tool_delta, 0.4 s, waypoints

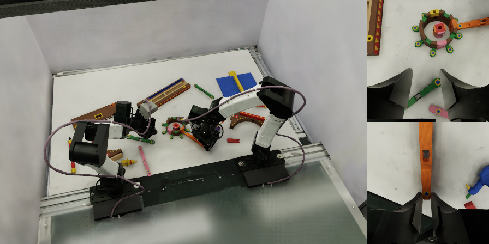R 106 1125 758, -16 98 14, 63 -1 77, 14. L -142 1078 828, 66 51 55, 64 0 -77, 50. Camera 1148, 0 78 62, 100 0 0

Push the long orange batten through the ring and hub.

R514500503500501500486 L501500500500500500499
